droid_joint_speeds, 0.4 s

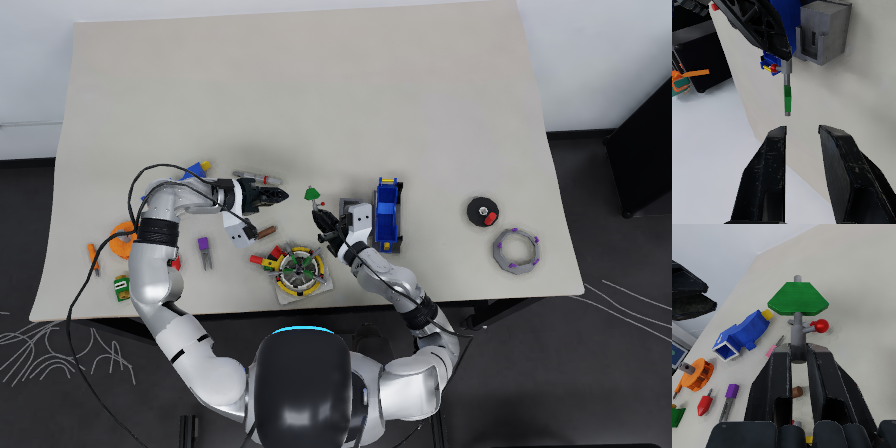R joints -22 -25 20 -28 80 35 -32, 331 -2 159, 77 60 -24, 40 -73 -54, 8. L joints -86 55 -67 45 23 -77 -23, 348 68 204, 24 -74 -63, 11 67 -74, 18. Camera -10 -36 1051, 34 0 -94, -1 -100 -1

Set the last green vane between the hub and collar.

[0.00, 0.17, 0.02, 0.00, -0.12, 0.05, -0.02, 1.00, 0.01, -0.05, 0.01, 0.04, 0.05, 0.01, 0.03, 0.77]
